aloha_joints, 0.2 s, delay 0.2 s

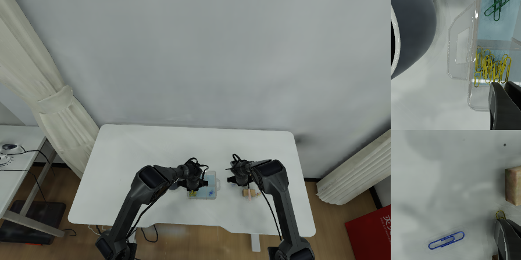R joints 22 142 -71 -29 30 51, 354 -212 14, 4 -23 -97, -3 -97 23, 0. L joints -40 134 -79 5 40 -48, 300 48 63, -2 2 -100, 5 -100 -2, 7. Camera -84 10 1135, 57 3 -82, 4 -100 -1
[-0.693, 2.344, -1.377, 0.080, 0.697, -0.838, 0.07, 0.385, 2.476, -1.245, -0.513, 0.528, 0.886, 0.00]

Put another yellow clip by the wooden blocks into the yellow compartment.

[-0.695, 2.395, -1.394, 0.091, 0.674, -0.855, 0.22, 0.431, 2.501, -1.292, -0.460, 0.556, 0.883, 0.00]
